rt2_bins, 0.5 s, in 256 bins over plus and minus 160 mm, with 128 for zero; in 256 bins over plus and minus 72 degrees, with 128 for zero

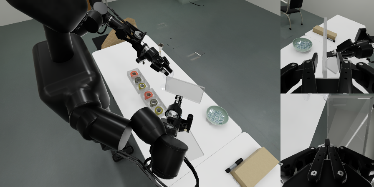R 456 -202 188, 80 51 -30, 15 31 94, 2. L 444 -75 285, 27 -91 -32, -89 -36 27, 41. Camera 49 -468 846, 28 50 -82, 88 -48 0

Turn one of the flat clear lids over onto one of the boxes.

0 128 128 128 128 128 128 255 137 103 119 128 128 128 138
